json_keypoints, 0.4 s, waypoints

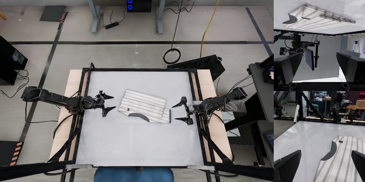R -49 -223 172, -13 97 -19, 99 14 3, 72. L 39 188 113, 25 -91 -33, 96 28 -6, 72. Camera -295 19 1035, 42 0 -91, 1 -100 0
{"right": {"points": [-33.4, -339.9, 194.1, -94.6, -229.6, 170.1, -4.0, -216.7, 173.3]}, "left": {"points": [9.5, 297.0, 152.9, 83.0, 200.7, 110.2, -4.6, 174.8, 116.0]}}

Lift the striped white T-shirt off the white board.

{"right": {"points": [-15.7, -308.4, 173.6, -55.7, -194.7, 134.1, 26.7, -194.0, 138.6]}, "left": {"points": [51.0, 263.2, 149.9, 105.6, 159.3, 101.9, 24.0, 149.4, 100.9]}}
